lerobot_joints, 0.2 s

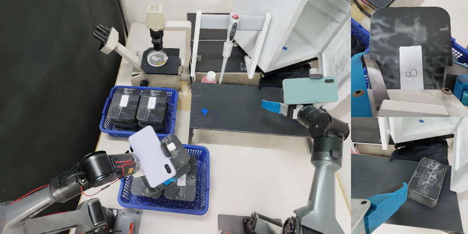R joints -19 71 -74 16 47 109, 399 -356 276, 78 -6 -62, 1 -99 12, 109. L joints -58 56 -62 7 62 130, 174 67 228, 39 -49 -78, -80 -60 -3, 121. Camera -81 7 915, 53 3 -85, 6 -100 0
{"right_j1.pos": -18.8, "right_j2.pos": 71.5, "right_j3.pos": -73.7, "right_j4.pos": 16.1, "right_j5.pos": 47.4, "right_j6.pos": 109.4, "right_grip.pos": 85, "left_j1.pos": -57.6, "left_j2.pos": 56.1, "left_j3.pos": -61.7, "left_j4.pos": 7.4, "left_j5.pos": 62.1, "left_j6.pos": 129.5, "left_grip.pos": 95}

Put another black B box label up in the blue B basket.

{"right_j1.pos": -28.9, "right_j2.pos": 79.4, "right_j3.pos": -74.6, "right_j4.pos": 22.8, "right_j5.pos": 40.2, "right_j6.pos": 106.3, "right_grip.pos": 86, "left_j1.pos": -57.0, "left_j2.pos": 56.5, "left_j3.pos": -61.4, "left_j4.pos": 6.1, "left_j5.pos": 62.6, "left_j6.pos": 129.5, "left_grip.pos": 80}
